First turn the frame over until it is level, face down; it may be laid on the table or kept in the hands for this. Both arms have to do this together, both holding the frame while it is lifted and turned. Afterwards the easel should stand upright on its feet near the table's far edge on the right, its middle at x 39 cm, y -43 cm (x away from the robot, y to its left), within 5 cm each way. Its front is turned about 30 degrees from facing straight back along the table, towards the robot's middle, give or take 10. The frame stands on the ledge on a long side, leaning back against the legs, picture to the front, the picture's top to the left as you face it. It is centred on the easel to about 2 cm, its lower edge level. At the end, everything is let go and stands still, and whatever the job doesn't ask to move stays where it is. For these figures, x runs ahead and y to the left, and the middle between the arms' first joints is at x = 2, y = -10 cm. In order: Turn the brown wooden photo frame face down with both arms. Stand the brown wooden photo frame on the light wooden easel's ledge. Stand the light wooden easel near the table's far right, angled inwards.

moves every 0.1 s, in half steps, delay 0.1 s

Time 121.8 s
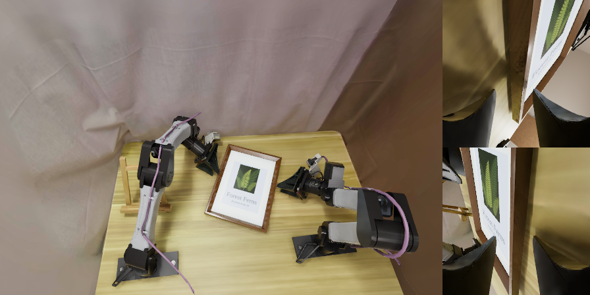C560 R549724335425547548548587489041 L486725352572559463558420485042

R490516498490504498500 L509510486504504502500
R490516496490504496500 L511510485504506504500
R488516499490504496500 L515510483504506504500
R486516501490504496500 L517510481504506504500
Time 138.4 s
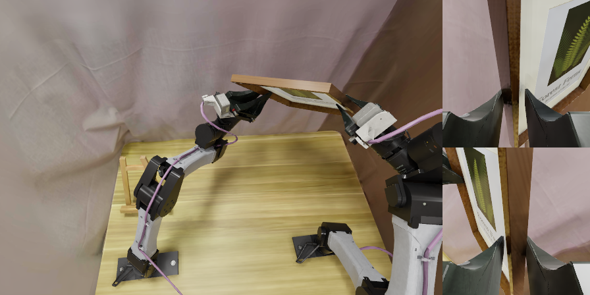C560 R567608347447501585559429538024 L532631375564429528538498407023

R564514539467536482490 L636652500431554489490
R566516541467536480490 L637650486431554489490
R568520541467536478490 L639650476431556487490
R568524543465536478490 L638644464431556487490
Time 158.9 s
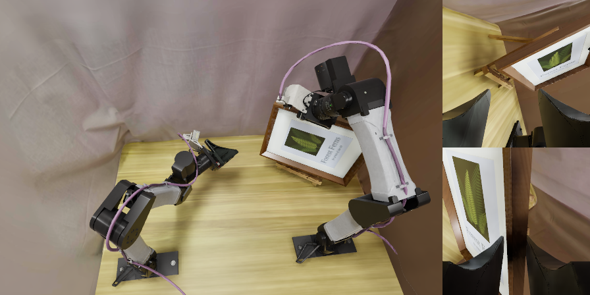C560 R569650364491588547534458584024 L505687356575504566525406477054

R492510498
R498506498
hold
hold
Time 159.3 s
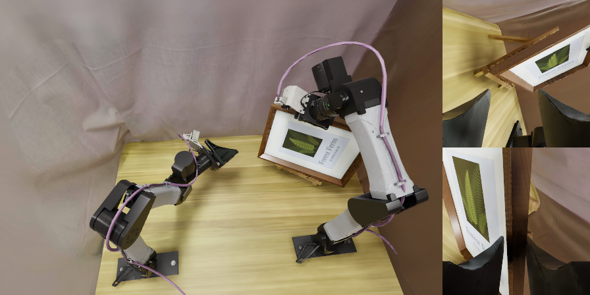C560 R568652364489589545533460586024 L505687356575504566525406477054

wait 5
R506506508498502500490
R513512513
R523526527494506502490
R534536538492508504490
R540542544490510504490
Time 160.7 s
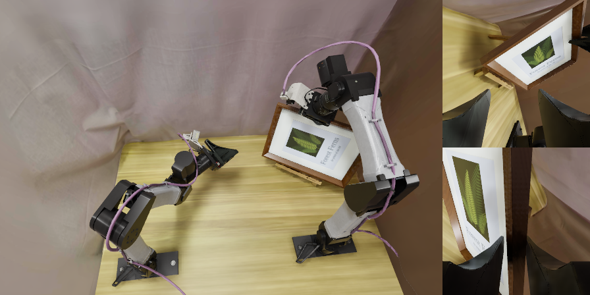C560 R575662373491592537540470586024 L505687356575504566525406477054

R509500512
R502492508
R502492506
R504492506
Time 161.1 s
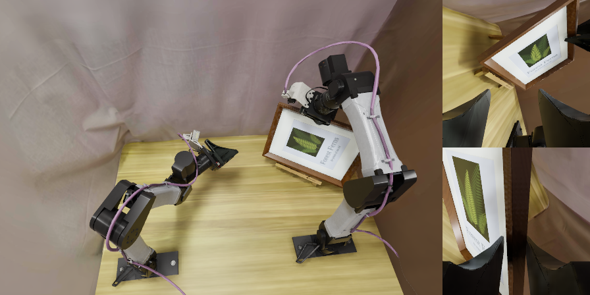C560 R576664374490593536541471587024 L505687356575504566525406477054

R504492506
R504492506
R502492504
R500492504
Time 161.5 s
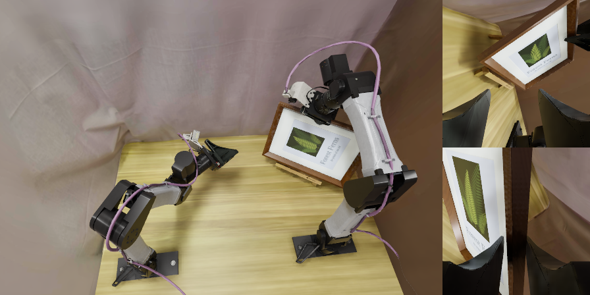C560 R577664374489593536542471586024 L505687356575504566525406477054

R500492504
R500492504
R500496502
hold
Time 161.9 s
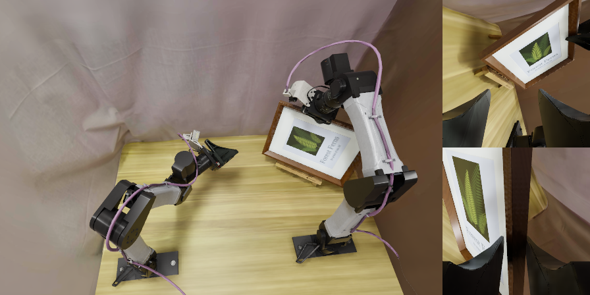C560 R576663374489592537542470586024 L505687356575504566525406477054

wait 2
R500506502
R502514502
R502522502496500500490
R504534496492500500490
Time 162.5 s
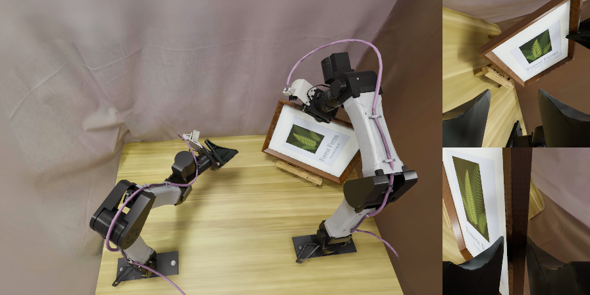C560 R576662376489591540542468585024 L505687356575504566525406477054

R504542492490498500490
R504544492490498500490
R501536488490498500490
R501530488492498500490
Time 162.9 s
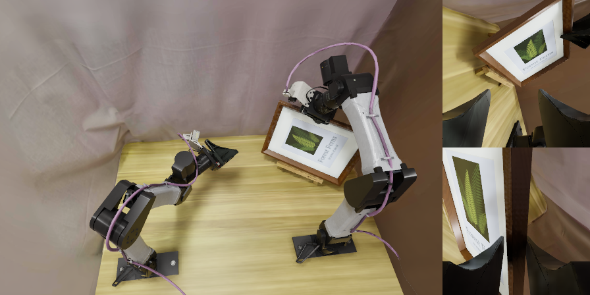C560 R577666377488592538542470586024 L505687356575504566525406477054

R501522488492498500490
R501520488492500500490
R503516488492500500490
R502516490492500500490
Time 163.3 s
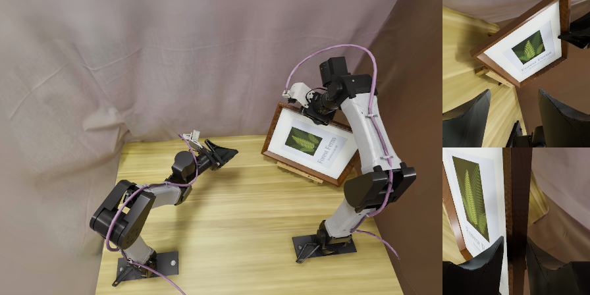C560 R577668377488592537542471586024 L505687356575504566525406477054

R502516490492500500514
R502516490492498500513
R502516490492498500511
R500516490492500500500
R498516490494500500500
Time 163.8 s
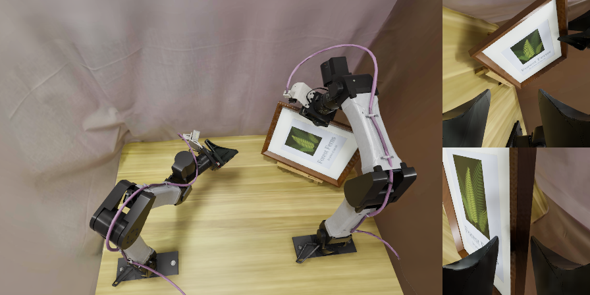C560 R577668377487592537542471586036 L505687356575504566525406477054

R498514490494500500500
R500514490494500500518
R500510492496500500518
R500508494496500500511
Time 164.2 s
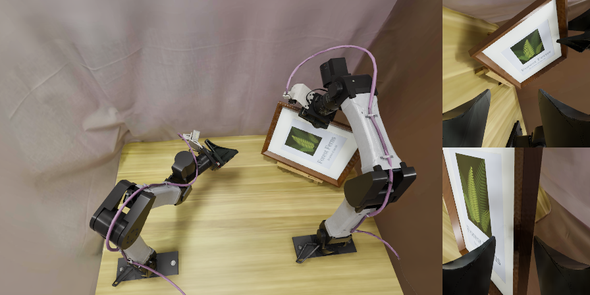C560 R577669376487593535542473587048 L505687356575504566525406477054

R500502496
hold
hold
R500490498502500500510
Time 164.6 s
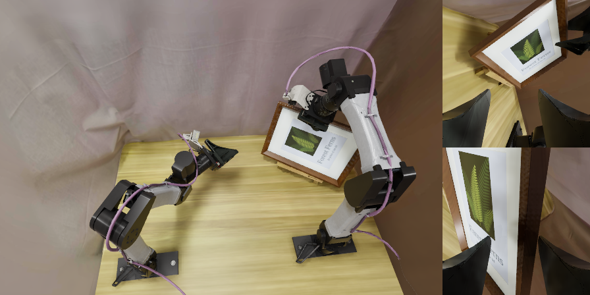C560 R577670375487593534542474587054 L505687356575504566525406477054

R502480494502500500510
R499458478508500498506
R497434470518500493500
R486416449530500491500
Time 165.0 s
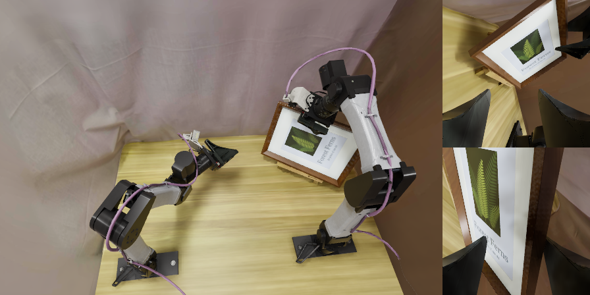C560 R578669372488594531542476588063 L505687356575504566525406477054

R475410427535500486500
R466432411531502487500
R466456415525506487500
R479478439518510489500
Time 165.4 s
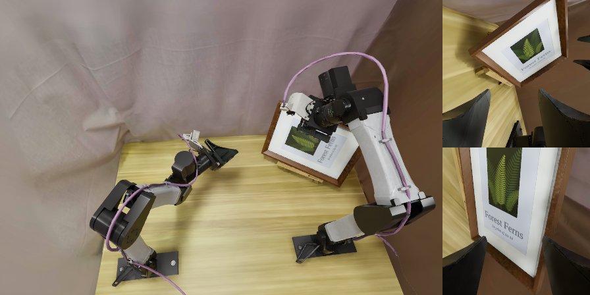C560 R571658360489589544536463585064 L505687356575504566525406477054

R488486461516512491500
R501488482512514493500
R506488496510512496500
R508488502508510496500
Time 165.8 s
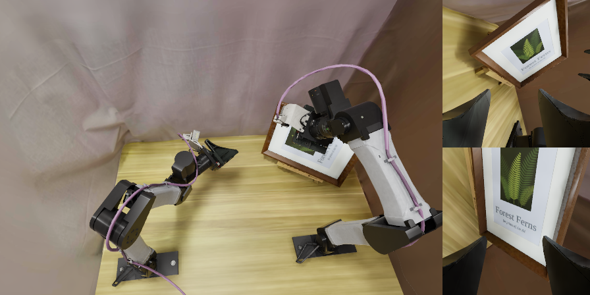C560 R568657353493588548536458583064 L505687356575504566525406477054

R506490502508506496500
R504490502508504498500
R504490502506504498500
R504490502506504498500
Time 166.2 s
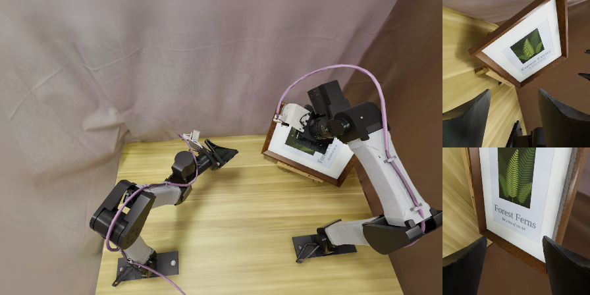C560 R568657353495587549537456582064 L505687356575504566525406477054

R502492502
R502494502
R500496500
hold
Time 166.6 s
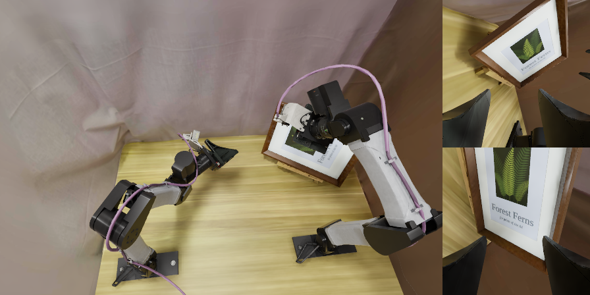C560 R569656353497586550538454580064 L505687356575504566525406477054

hold
hold
hold
hold
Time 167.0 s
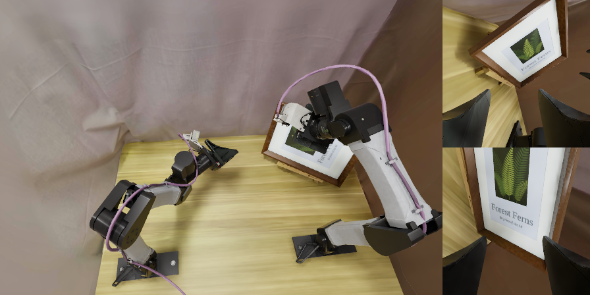C560 R569656353497586551538454580064 L505687356575504566525406477054

hold
hold
hold
hold
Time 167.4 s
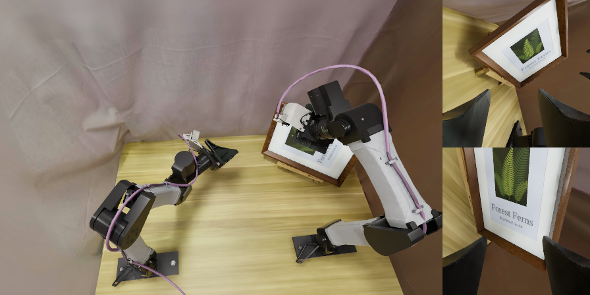C560 R569656353497586551538454580064 L505687356575504566525406477054

hold
hold
hold
hold
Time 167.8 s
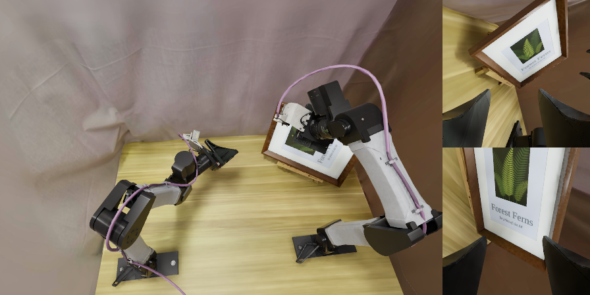C560 R569656353497586551538454580064 L505687356575504566525406477054

done
